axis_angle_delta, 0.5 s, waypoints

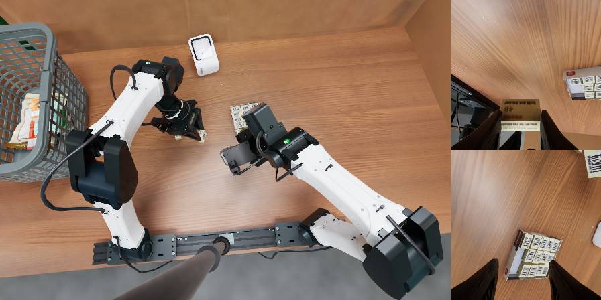R 263 -79 142, 39 30 -87, 78 40 49, 41. L 308 50 137, -30 -47 -83, 93 -33 -14, 31. Camera 20 -10 824, 32 -2 -95, -9 -100 -1

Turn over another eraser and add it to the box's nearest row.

right position: -4.1 0.8 2.5; rotation: 0.36 -0.61 0.70 15.9; gripper: 4.2
left position: -4.7 -4.8 2.1; rotation: -0.70 0.24 -0.67 17.3; gripper: 2.4
